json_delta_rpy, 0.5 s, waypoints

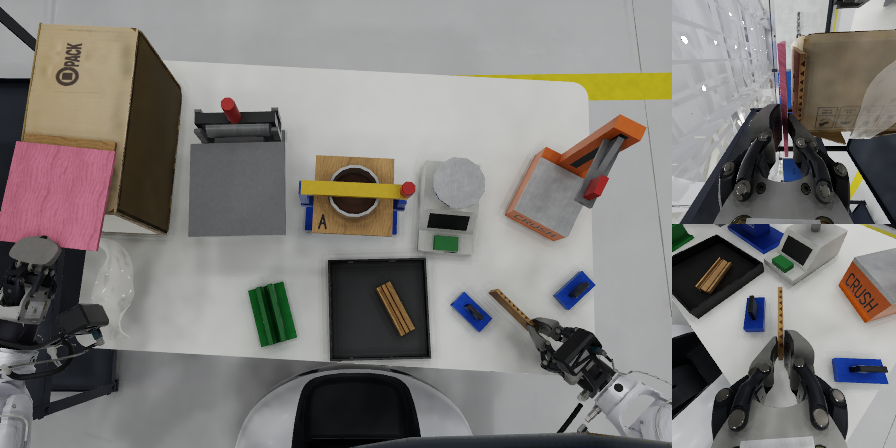R 260 -312 63, 67 61 -42, 66 -75 -1, 7. L 407 458 262, 96 -27 -1, -1 0 -100, 6. Camera 300 40 983, 17 0 -99, -3 -100 0

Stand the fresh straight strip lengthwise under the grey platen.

{"right": {"position": {"x": 23.5, "y": -20.7, "z": 53.3}, "rotation": {"roll": 10.7, "pitch": 4.2, "yaw": -2.3}, "grip": 0.00}, "left": {"position": {"x": -1.2, "y": 0.5, "z": 9.1}, "rotation": {"roll": 0.2, "pitch": -0.5, "yaw": 0.1}, "grip": 0.02}}
